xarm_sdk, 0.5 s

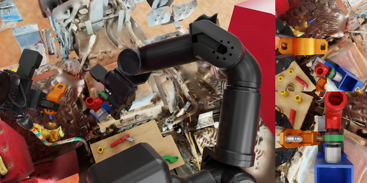R 379 -82 210, 3 1 -100, 40 -92 0, 38. L 434 146 346, 16 -20 -97, -60 -80 7, 38. Camera 7 4 1167, 41 -16 -90, -38 -93 0
right.set_servo_cartesian([378.8, -81.8, 210.4, 179.8, -1.7, 23.6])
right.set_gripper_position(312)
left.set_servo_cartesian([434.5, 145.8, 346.3, 176.1, -14.2, -36.0])
left.set_gripper_position(312)

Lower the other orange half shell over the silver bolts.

right.set_servo_cartesian([389.3, -76.0, 208.4, 179.9, 0.0, 23.6])
right.set_gripper_position(0)
left.set_servo_cartesian([434.5, 145.7, 346.2, 176.1, -14.2, -36.0])
left.set_gripper_position(0)
